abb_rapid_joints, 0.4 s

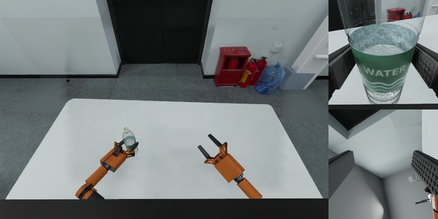R joints 81 -85 -90 -78 129 46 -11, 423 -181 258, 80 58 12, -19 43 -88, 73. L joints -68 -88 117 -97 20 3 -12, 498 179 125, 85 -44 -29, -46 -89 0, 62. Torso joints 22. Base. Camera 56 0 889, 66 0 -75, 0 -100 0
T_ROB_R: MoveAbsJ [81.0,-84.6,-90.4,-77.8,129.2,45.6,-11.2], vmax, fine, tool0;
T_ROB_R: g_MoveTo 72.6;
T_ROB_L: MoveAbsJ [-68.1,-88.0,117.2,-96.6,19.7,3.2,-11.7], vmax, fine, tool0;
T_ROB_L: g_MoveTo 61.9;
Set_torso [21.9];
Set_base [0.0,0.0,0.0];

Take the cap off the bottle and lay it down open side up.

T_ROB_R: MoveAbsJ [80.1,-86.9,-91.1,-76.2,131.2,46.5,-8.4], vmax, fine, tool0;
T_ROB_L: MoveAbsJ [-67.0,-90.3,120.1,-95.9,21.5,3.2,-9.9], vmax, fine, tool0;
T_ROB_L: g_MoveTo 21.3;
Set_base [-0.1,0.1,0.0];
